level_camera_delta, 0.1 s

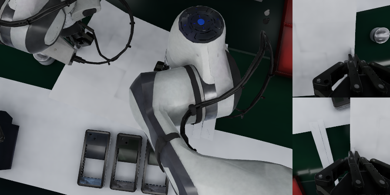R 81 733 191, 0 100 -2, -92 1 40, 9. L -193 740 312, -2 100 -2, -90 -1 43, 8. Camera 898, 0 98 21, 100 0 0

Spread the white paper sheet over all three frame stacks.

R499502463502494501491 L495494444502495498492
